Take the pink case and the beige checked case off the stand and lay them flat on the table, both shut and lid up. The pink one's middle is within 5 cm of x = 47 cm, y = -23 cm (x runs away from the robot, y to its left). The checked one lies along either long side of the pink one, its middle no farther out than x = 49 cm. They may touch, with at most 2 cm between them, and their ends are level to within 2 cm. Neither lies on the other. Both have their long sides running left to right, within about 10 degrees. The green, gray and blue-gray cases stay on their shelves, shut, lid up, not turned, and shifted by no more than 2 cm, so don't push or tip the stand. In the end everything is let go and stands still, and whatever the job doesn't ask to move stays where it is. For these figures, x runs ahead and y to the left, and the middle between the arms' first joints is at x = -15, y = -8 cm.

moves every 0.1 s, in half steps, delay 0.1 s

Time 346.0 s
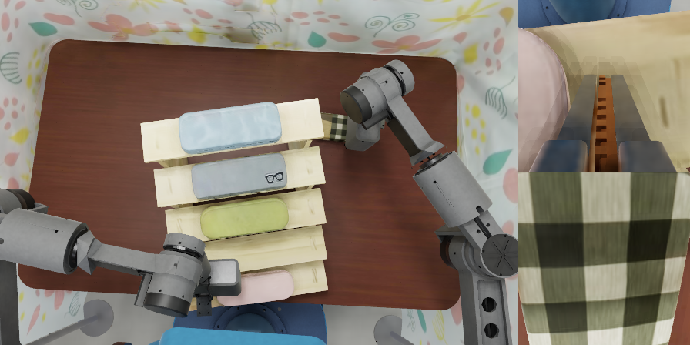C580 R546724316496600502487501401067 L469717226501595468400501497000

R505436482498500497500 L521500502
R504434453494498492500 L521500502
R500430430489498488500 L520500501
R496434415485498486500 L520500501
R492440401484496484500 L523500501
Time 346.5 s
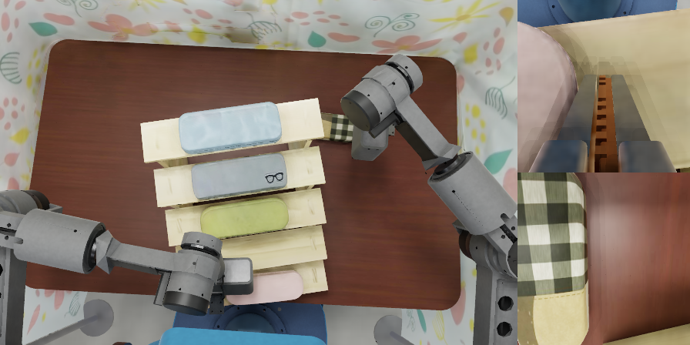C580 R546706301505600493487494401067 L474717226501595468400500498000

R485446395487496485500 L523500501503500500500
R483450395488496486500 L520500501
R482458393489496488500 L520500501
R479462390491496487500 L521500502
R476466390492494489500 L520500501
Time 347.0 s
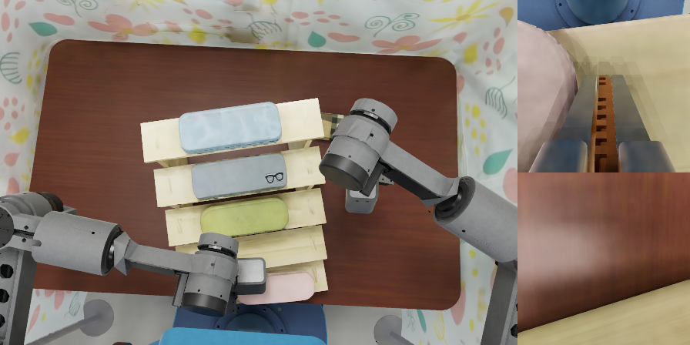C580 R540692268519596481488483402067 L481717227501595469400500497000

R474472389494492492500 L518500502
R465482390496490501500 L517500503
R454492393496488505500 L516500501502500499500
R450506408499488513500 L509500499
R447520420499488520500
